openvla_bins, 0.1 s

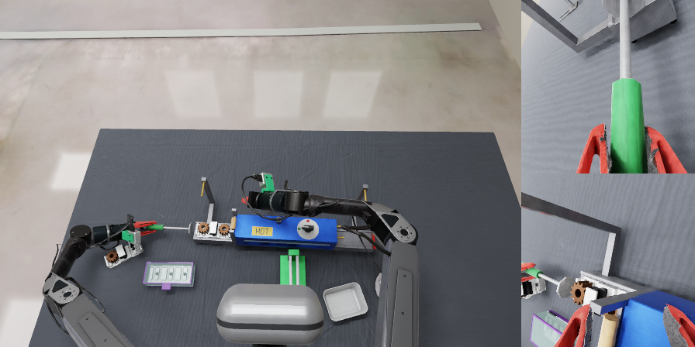R -35 93 1139, -57 1 82, 81 15 57, 42. L -393 194 1250, 85 -6 52, -4 98 17, 18. Camera 1261, -2 -48 -88

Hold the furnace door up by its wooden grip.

124 140 127 115 133 130 120 128 128 128 128 128 128 0
